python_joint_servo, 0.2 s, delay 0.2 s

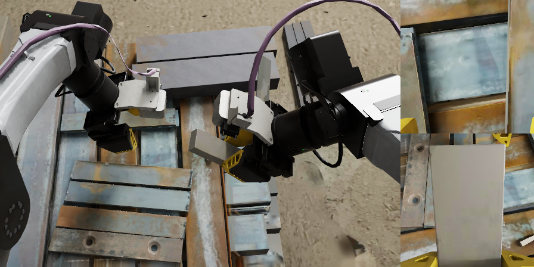R joints 21 100 82 -47 -41 -53, 333 -32 185, 5 73 -68, 100 -9 -2, 32. L joints -10 132 117 -73 24 82, 437 135 86, -5 -40 -92, -100 4 3, 65. Camera 48 9 735, 50 1 -86, 1 -100 0
right.servo_j([0.373, 1.746, 1.436, -0.825, -0.723, -0.931])
right.gripper.move(0.032)
left.servo_j([-0.176, 2.308, 2.038, -1.276, 0.418, 1.423])
left.gripper.move(0.065)

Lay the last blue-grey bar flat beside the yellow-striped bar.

right.gripper.move(0.000)
left.servo_j([-0.138, 2.451, 2.312, -1.330, 0.473, 1.339])
left.gripper.move(0.066)
